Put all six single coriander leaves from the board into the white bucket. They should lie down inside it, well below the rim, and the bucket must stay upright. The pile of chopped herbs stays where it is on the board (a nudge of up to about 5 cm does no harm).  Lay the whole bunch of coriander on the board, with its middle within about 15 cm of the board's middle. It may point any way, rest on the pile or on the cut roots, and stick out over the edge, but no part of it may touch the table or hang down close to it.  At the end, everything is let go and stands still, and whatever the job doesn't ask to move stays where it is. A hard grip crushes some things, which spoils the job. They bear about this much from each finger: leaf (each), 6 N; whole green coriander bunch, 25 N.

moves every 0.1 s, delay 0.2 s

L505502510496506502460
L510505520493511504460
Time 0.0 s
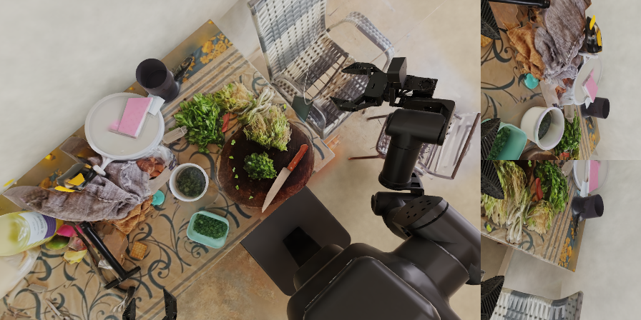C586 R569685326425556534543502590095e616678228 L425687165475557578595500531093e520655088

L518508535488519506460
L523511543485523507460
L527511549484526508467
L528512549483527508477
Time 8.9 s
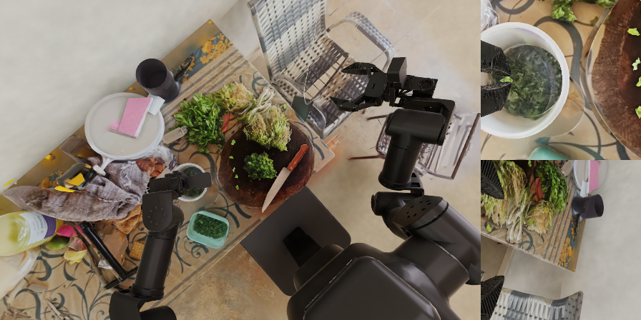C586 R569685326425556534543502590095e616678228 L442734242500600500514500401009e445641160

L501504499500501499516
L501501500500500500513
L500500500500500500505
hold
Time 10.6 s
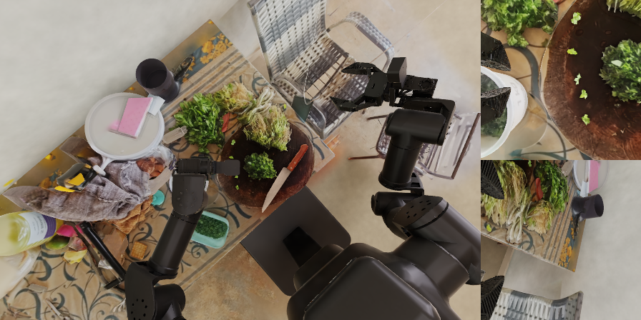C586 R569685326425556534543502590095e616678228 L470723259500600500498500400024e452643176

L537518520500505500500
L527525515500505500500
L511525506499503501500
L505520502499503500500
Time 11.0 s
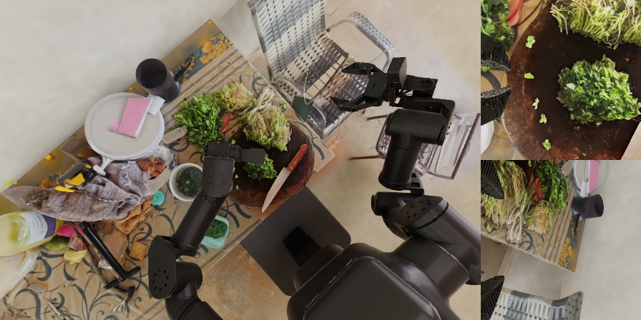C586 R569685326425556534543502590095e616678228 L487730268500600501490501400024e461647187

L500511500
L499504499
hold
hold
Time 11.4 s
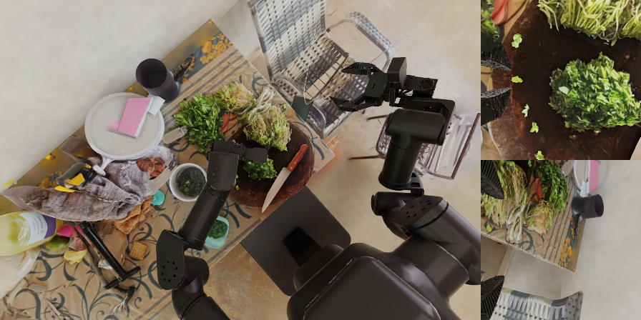C586 R569685326425556534543502590095e616678228 L487734269500600500488500401024e464649189

L500508500
L500516500
L500518498
L500515498
L500511499500500501495
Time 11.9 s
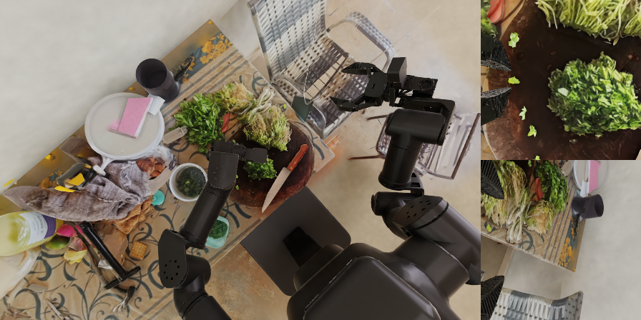C586 R569685326425556534543502590095e616678228 L487739269501600500488500401024e465649189

L500509500500500501495
L500506500500500500495
L499502499500500500495
L499500499500500500495
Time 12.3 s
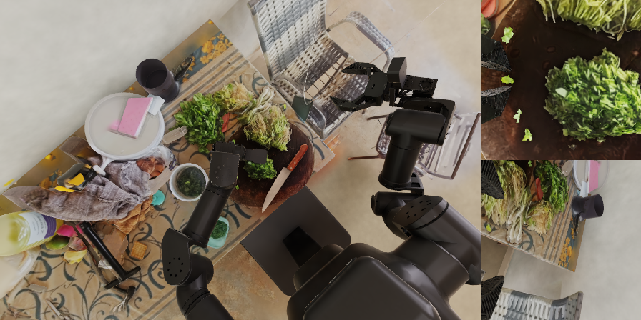C586 R569685326425556534543502590095e616678228 L487742269500600500488500401019e467651189

L500500500500500500495
L500500500500500500495
L500500500500500500495
L500500500500500500495
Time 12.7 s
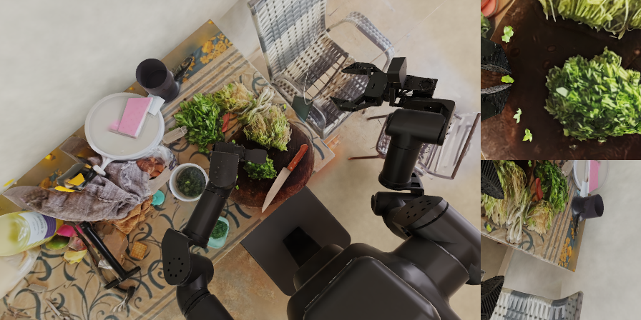C586 R569685326425556534543502590095e616678228 L487742269500600500488500401014e467651189

hold
L500499500
L500498500
L499491499
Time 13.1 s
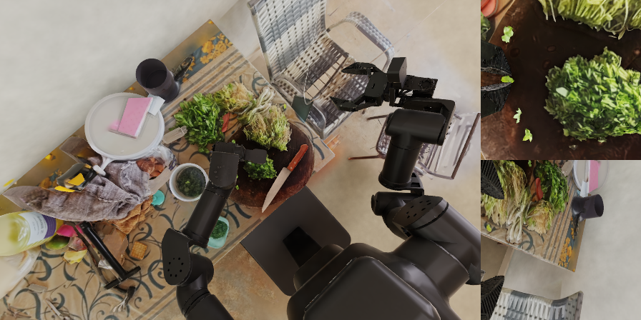C586 R569685326425556534543502590095e616678228 L487742269500600500488500401010e466650189

L497485499
L494481499
L493479498
L494487499
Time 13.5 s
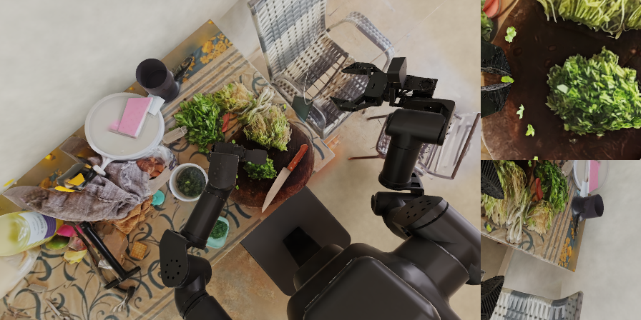C586 R569685326425556534543502590095e616678228 L487738268500600500488500401010e465650188

L497494501
hold
hold
L497486499
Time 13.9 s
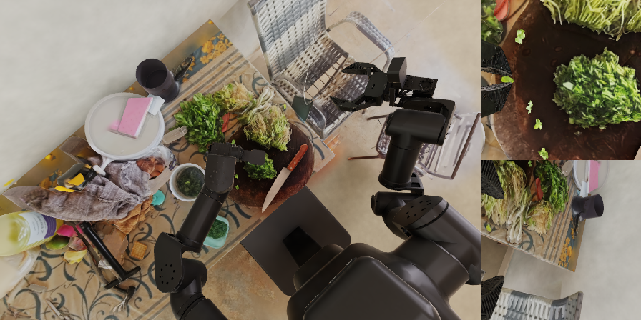C586 R569685326425556534543502590095e616678228 L485734267500600500488500401010e462648187

L495472497
L479465488
L464465477501501500500
L450479467
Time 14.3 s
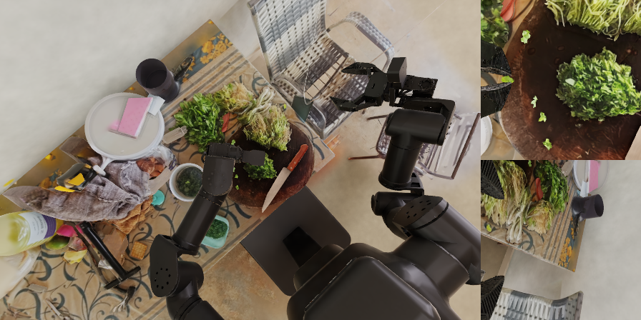C586 R569685326425556534543502590095e616678228 L483726264501600500488500401010e458645182

L447491464
L448506462500501500500
L450514464
L464527472
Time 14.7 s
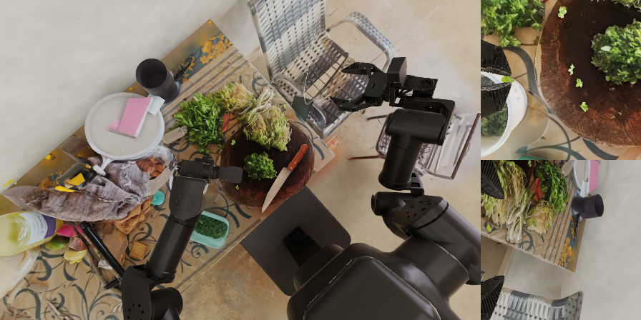C586 R569685326425556534543502590095e616678228 L462721250500600500486501401010e447641168

L475537481499500501500
L491534489
L497526494e507513499
L501512499500501499520e505510500
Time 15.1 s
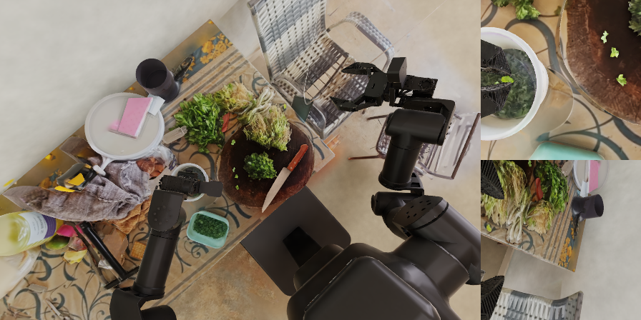C586 R569685326425556534543502590095e616678228 L451734242499600500485500401010e445642160

L501504499500500499520
L499500500500499500516
L499500500500500500507
hold
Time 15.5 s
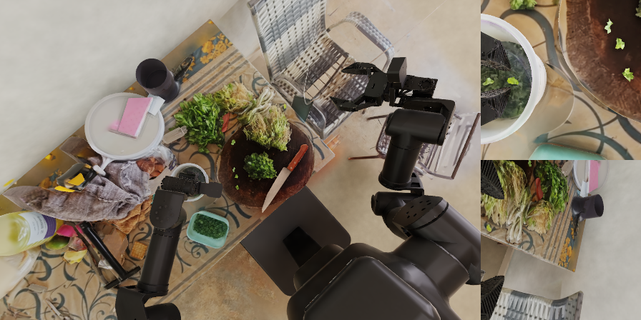C586 R569685326425556534543502590095e616678228 L451736242500600500485500401028e446644160

hold
hold
hold
L502488500
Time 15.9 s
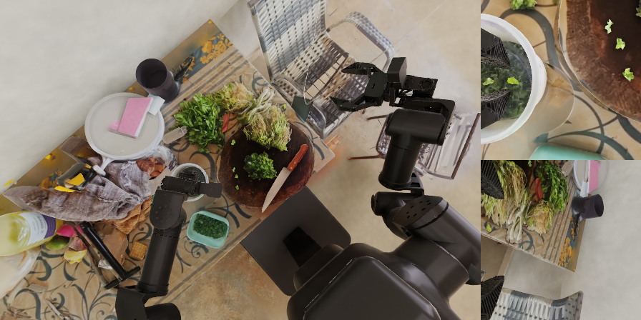C586 R569685326425556534543502590095e616678228 L451736242500600500485500401030e446643160

L504475500500502500500
L522467506501505500500
L538465509501506500500
L555478511501506500500
L561490512501506500500
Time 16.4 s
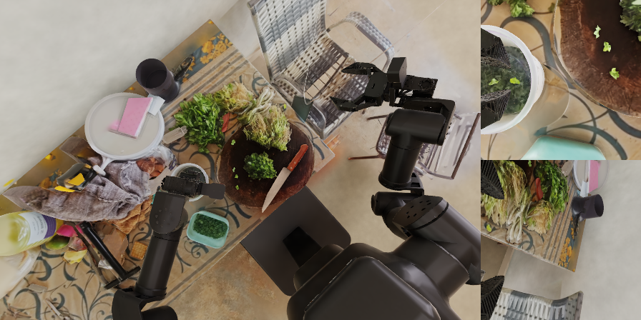C586 R569685326425556534543502590095e616678228 L459725242500600499481499402030e446643161

L566502509500506499500
L564507508500506499500
L551517505500506499500
L539525503499506499500
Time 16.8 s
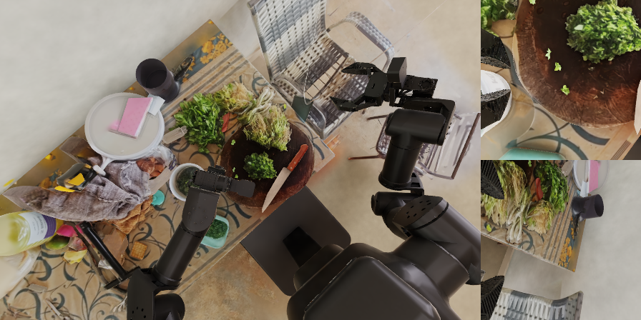C586 R569685326425556534543502590095e616678228 L482723248499600500474500403030e450646167

L520525500499503500500
L509521500500502500500
L502512499
L502504498
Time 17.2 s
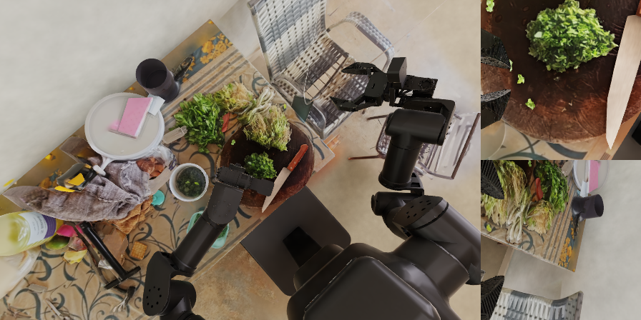C586 R569685326425556534543502590095e616678228 L492732249500600501469501405030e455651172

hold
hold
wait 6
L500508501500499500500
L500516502500497500500
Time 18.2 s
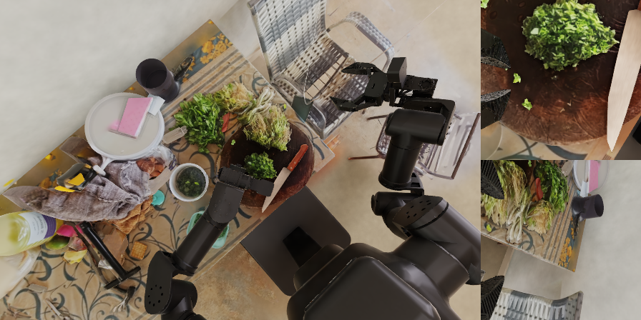C586 R569685326425556534543502590095e616678228 L493734249500600501468501405030e456652172

L499517500499497500500
L499514499
L499511500500499500495
L499510499500499500495
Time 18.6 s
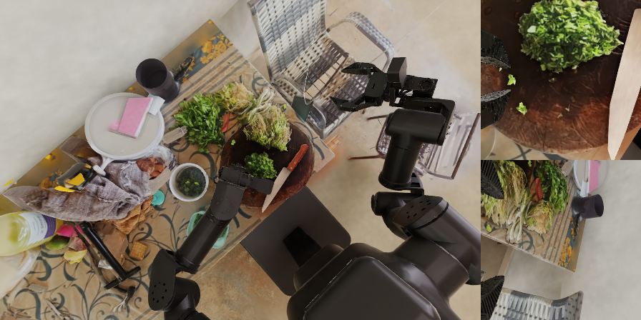C586 R569685326425556534543502590095e616678228 L493739249500600500471500404030e457653173

L499506499499500500495
L499502500499500500495
L499500500500500500495
L498500500500500501495
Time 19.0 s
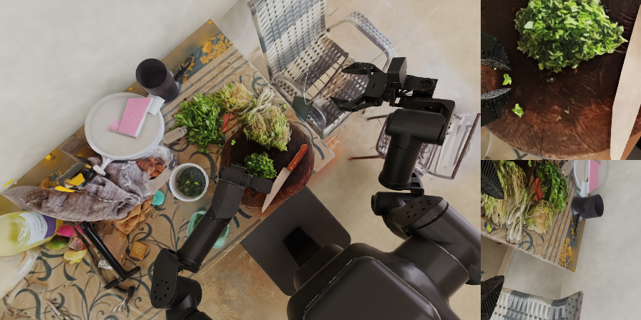C586 R569685326425556534543502590095e616678228 L493741249501600500471500404024e458654173

L498500500500500501495
L499500500500499500495
L499499500500499500495
L499499500500500500495
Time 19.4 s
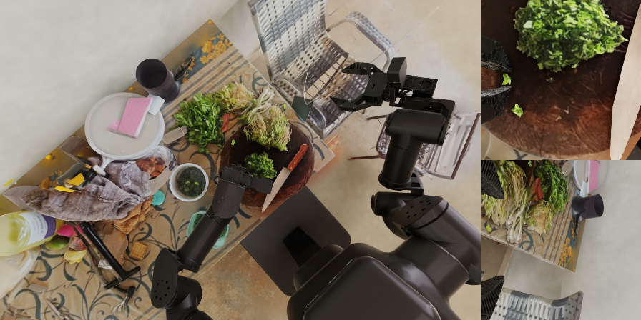C586 R569685326425556534543502590095e616678228 L493741249500600500471500404019e458654173

L499499500500500500495
L499497500
L498491500
L497486500
